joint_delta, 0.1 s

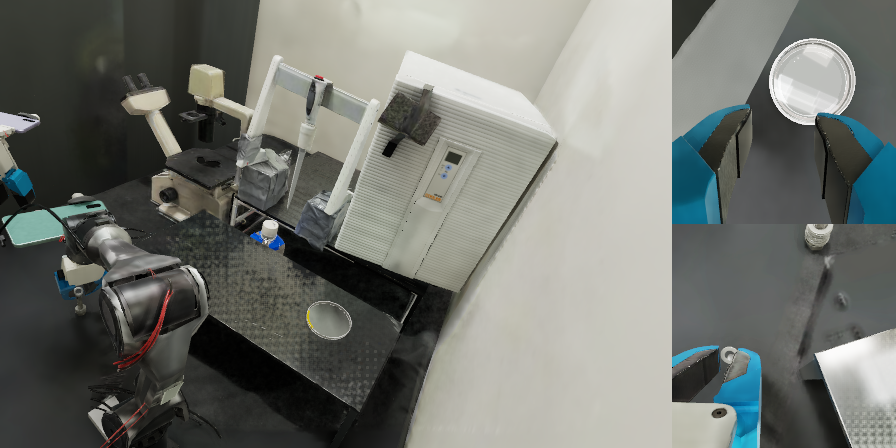R joints 68 73 -48 -2 33 137, 153 54 75, 22 46 -86, 91 -42 0, 16. L joints 23 67 -64 3 69 132, 250 382 97, 27 13 -95, 39 -92 -1, 45. Camera -242 -525 782, 82 19 -54, 38 -88 27

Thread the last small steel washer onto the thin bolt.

R500506501501499499486 L500500500500500500499
